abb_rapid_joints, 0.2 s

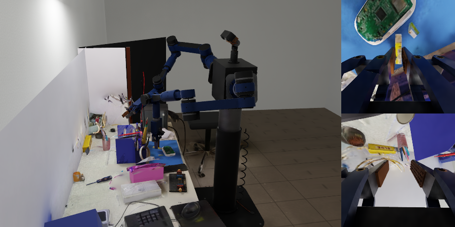R joints -20 34 -102 -7 23 -68, 613 -198 188, 74 50 -44, -49 86 15, 44. L joints 4 103 -32 83 -73 -29, 414 -8 46, 0 1 -100, 49 87 0, 12. Camera 508 1776 918, -10 -93 -34, -99 10 0
T_ROB_R: MoveAbsJ [-20.1,34.4,-102.2,-6.7,22.7,-67.6], vmax, fine, tool0;
T_ROB_R: g_MoveTo 43.7;
T_ROB_L: MoveAbsJ [3.6,102.6,-32.4,83.4,-72.8,-28.6], vmax, fine, tool0;
T_ROB_L: g_MoveTo 12.0;

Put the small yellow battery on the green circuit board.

T_ROB_R: g_MoveTo 44.8;
T_ROB_L: MoveAbsJ [2.5,99.4,-40.1,84.0,-73.0,-19.9], vmax, fine, tool0;
T_ROB_L: g_MoveTo 0.0;
